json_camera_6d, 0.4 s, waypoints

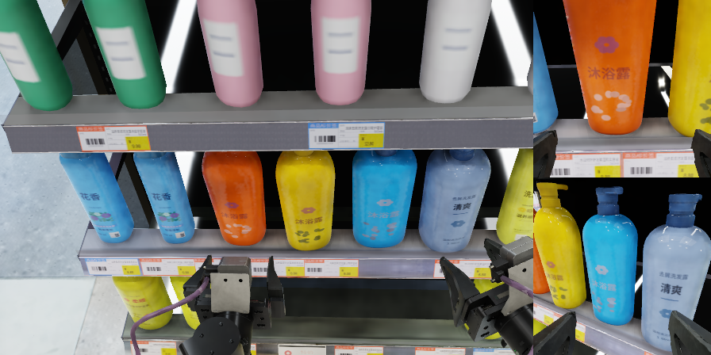R 258 103 745, -38 -66 64, 92 -34 20, 60. L -40 131 877, 8 -74 67, 99 0 -11, 88. Camera 1077, -8 -66 -74
{"right": {"position": [0.258, 0.103, 0.745], "rotation": [-0.085, -0.667, -0.741, 0.920, -0.338, 0.198], "gripper": 0.060}, "left": {"position": [-0.040, 0.131, 0.877], "rotation": [-0.080, -0.670, -0.738, 0.994, 0.003, -0.111], "gripper": 0.088}}

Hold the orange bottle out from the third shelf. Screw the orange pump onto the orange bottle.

{"right": {"position": [0.261, 0.102, 0.745], "rotation": [-0.084, -0.667, -0.740, 0.923, -0.332, 0.195], "gripper": 0.060}, "left": {"position": [-0.041, 0.130, 0.876], "rotation": [-0.084, -0.667, -0.740, 0.994, -0.005, -0.109], "gripper": 0.090}}
